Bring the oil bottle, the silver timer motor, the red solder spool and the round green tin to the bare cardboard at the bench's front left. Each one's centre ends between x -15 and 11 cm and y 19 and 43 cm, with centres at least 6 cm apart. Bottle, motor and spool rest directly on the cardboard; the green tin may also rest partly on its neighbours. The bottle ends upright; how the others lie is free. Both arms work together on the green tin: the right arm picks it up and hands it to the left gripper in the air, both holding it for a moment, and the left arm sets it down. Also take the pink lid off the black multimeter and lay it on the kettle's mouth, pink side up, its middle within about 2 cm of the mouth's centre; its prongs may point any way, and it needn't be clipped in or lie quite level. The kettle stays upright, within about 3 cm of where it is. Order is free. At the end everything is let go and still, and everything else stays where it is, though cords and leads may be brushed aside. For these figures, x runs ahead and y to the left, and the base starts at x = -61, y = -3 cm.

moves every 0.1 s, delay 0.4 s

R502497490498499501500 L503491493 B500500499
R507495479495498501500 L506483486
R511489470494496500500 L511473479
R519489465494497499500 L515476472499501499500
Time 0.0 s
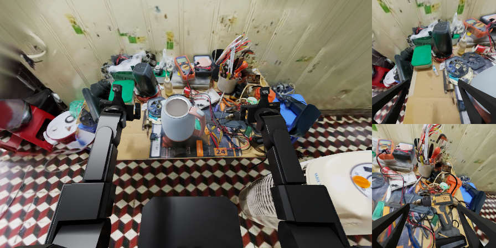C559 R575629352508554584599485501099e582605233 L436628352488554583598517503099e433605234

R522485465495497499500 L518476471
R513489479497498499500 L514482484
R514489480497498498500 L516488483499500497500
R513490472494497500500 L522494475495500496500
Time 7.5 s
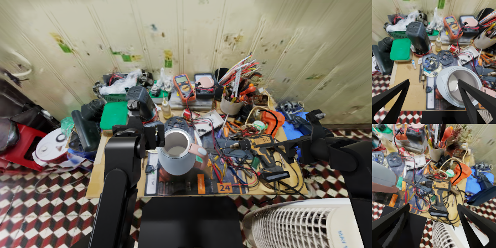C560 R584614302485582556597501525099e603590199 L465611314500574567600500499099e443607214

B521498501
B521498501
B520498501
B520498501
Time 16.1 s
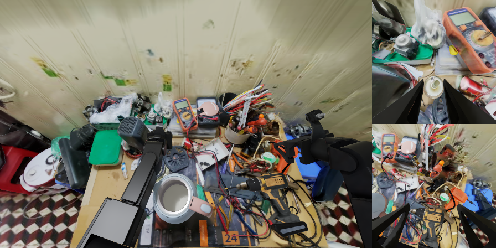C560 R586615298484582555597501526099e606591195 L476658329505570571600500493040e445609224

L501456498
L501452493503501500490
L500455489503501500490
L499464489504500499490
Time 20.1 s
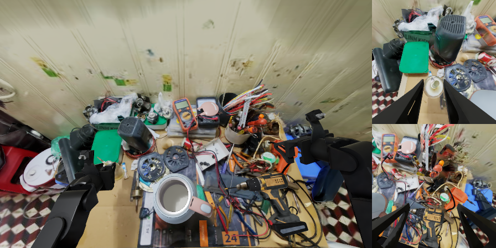C560 R586615298484582555597501526099e606591195 L426637284496570571600499506040e414584176

L463518484498495501490
L466524487499496501490
L472524489498496501490
L479524492498497501490
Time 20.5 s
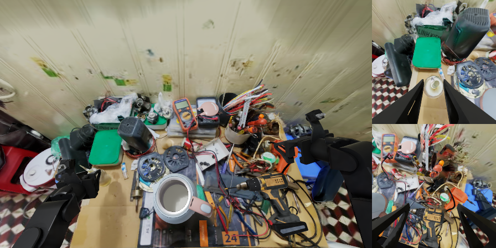C560 R586615298484582555597501526099e606591195 L415640279494570571599499510040e410580173

L487521498
L490521499
L493516503
L497511506
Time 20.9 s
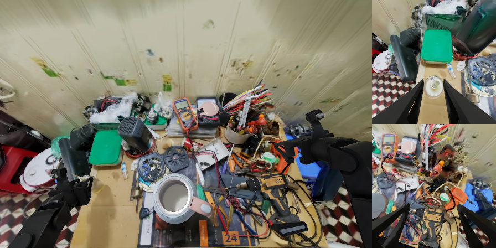C560 R586615298484582555597501526099e606591195 L408647275492570571599500512040e409578172

L497510506
L498509505
L498510505
L499510505
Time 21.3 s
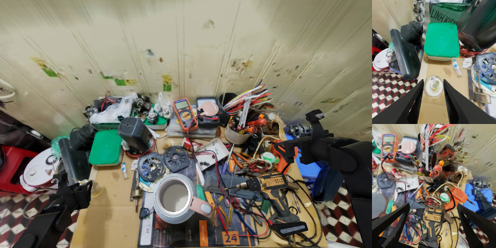C560 R586615298484582555597501526099e606591195 L405653273490571570599501513040e409579173

L499510505
L499508505
L499506505
L499503505
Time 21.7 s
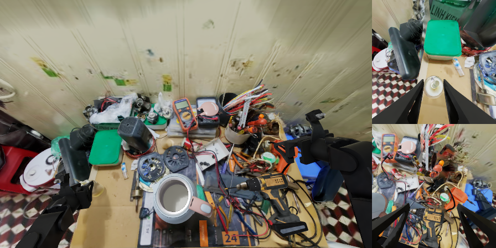C560 R586615298484582555597501526099e606591195 L404657273490571570599501513040e409580175

L500502506
L500502505
L500501506
L500501506
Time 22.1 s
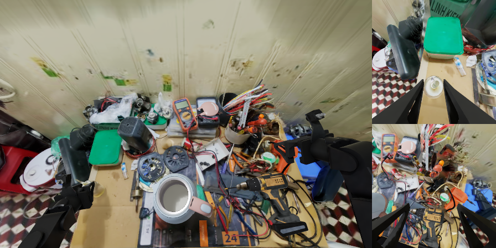C560 R586615298484582555597501526099e606591195 L404658273490571570599501513040e409581175

L499501504
hold
hold
hold
hold
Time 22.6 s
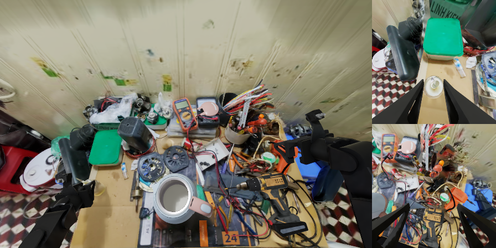C560 R586615298484582555597501526099e606591195 L405658274490571570599500514040e410581176

L499500500500499500521
L499500500500499500521
L500500500500500500519
hold
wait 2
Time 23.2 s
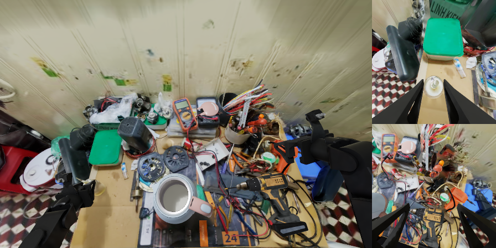C560 R586615298484582555597501526099e606591195 L405658274490570570599500514056e410581176

hold
L500488500500500500538
L500476500500500500538
L501454502502500500524
L499442499501501501505
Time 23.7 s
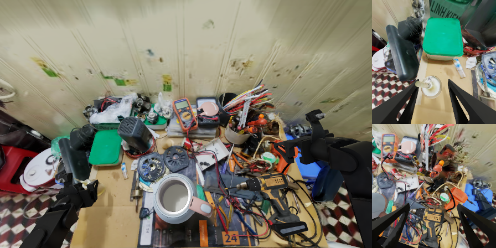C560 R586615298484582555597501526099e606591195 L405659274490571570599500514058e410581176

L506436502501503501500
L513434507502505501500
L525452512502508500500
L532471513500510501500
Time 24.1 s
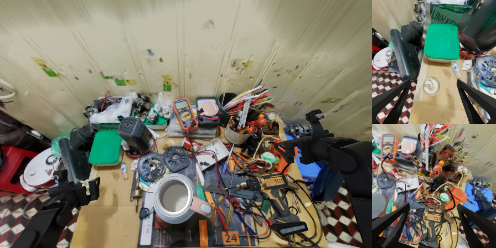C560 R586615298484582555597501526099e606591195 L405644274490573568599500515095e408577172

L535482514498511501500
L528488512500508499500
L527486516502508500500
L532492513498510500500
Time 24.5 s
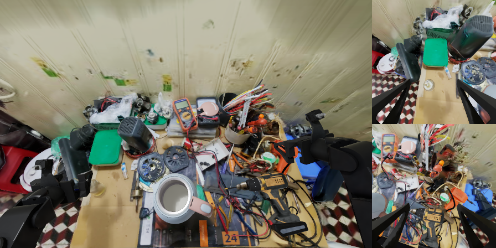C560 R586615298484582555597501526099e606591195 L411630277493573568600502508095e406573171

L541490517498512499500
L527489515501508500500
L528490513500508500500
L532493511498510501500
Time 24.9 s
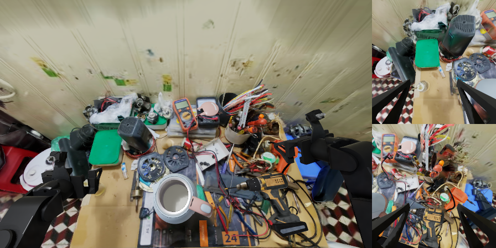C560 R586615298484582555597501526099e606591195 L422628280501576565600501497095e404576175

L541489518500512499500
L527490512500508499500
L527493512500508499500
L532496512498509500500
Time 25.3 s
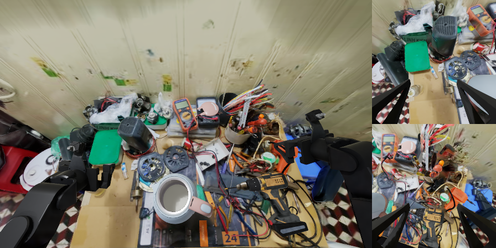C560 R586615298484582555597501526099e606591195 L433626285507578562599502486095e404580182

L539494518499510500500
L528495512500506499500
L528501511499505498500
L531507512498506500500
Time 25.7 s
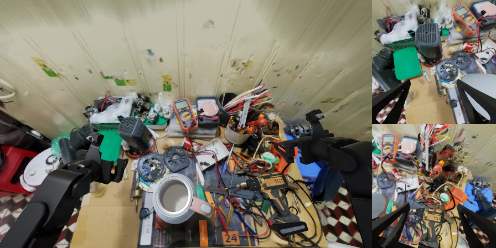C560 R586615298484582555597501526099e606591195 L443624290514580558597502474095e404586191

L538506519499507499500
L526506511498504499500
L522511511499503500500
L525517513
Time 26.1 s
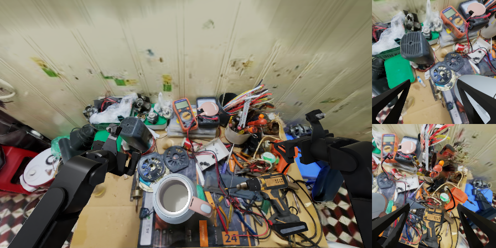C560 R586615298484582555597501526099e606591195 L456624297519581556594502465095e408592201

L533519517498503499500
L524513511498502498500
L520515511
L522521513
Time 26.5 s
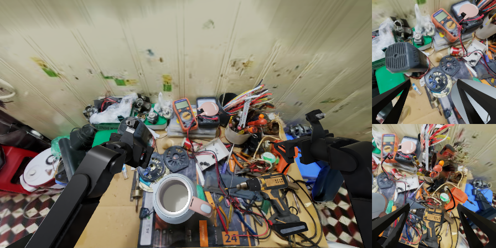C560 R586615298484582555597501526099e606591195 L464627302520582554593502462095e413597208

L531524516
L522516511
L518519510
L520523513
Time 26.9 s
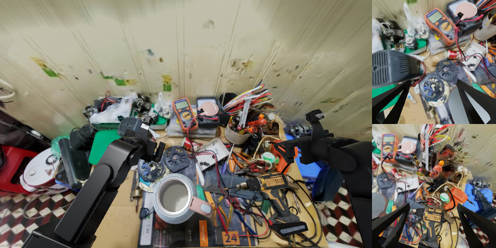C560 R586615298484582555597501526099e606591195 L472633307522582553592501461095e420601215

L527528515
L520520509
L512522505
L508524506
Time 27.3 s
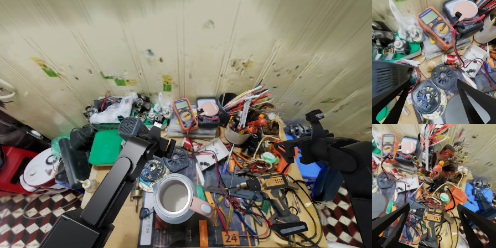C560 R586615298484582555597501526099e606591195 L481641314522581554592501461095e428605221

L509525506
L510520504
L508516503
L506511502
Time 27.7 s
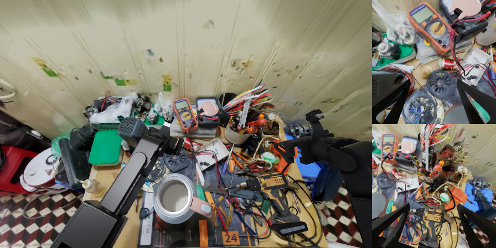C560 R586615298484582555597501526099e606591195 L485648317522581553592500461095e432606225

L505508501
L506507501
L506508501
L506508501
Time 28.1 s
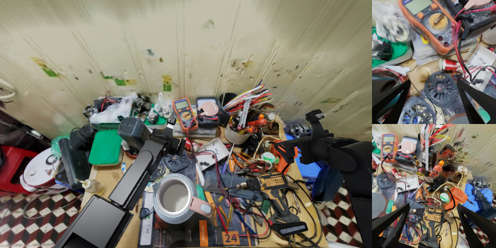C560 R586615298484582555597501526099e606591195 L487655319522582553592500461095e435607228

L506508502
L505508502
L505505501
L505502500
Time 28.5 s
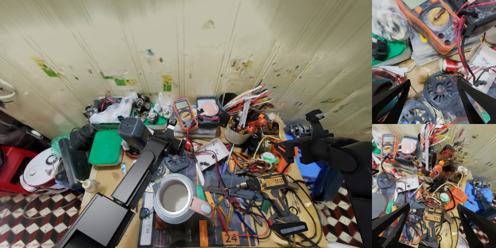C560 R586615298484582555597501526099e606591195 L487658319522582553592500461095e436607229

L505500499
L505499500
L503500500
hold
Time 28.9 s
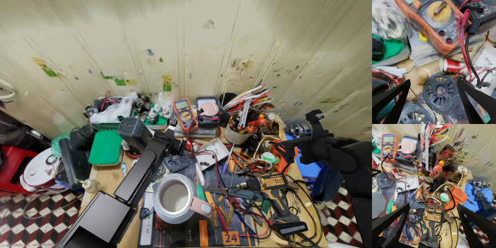C560 R586615298484582555597501526099e606591195 L487660320522582552592500461095e436607229

hold
hold
Le489496509
Le478492519
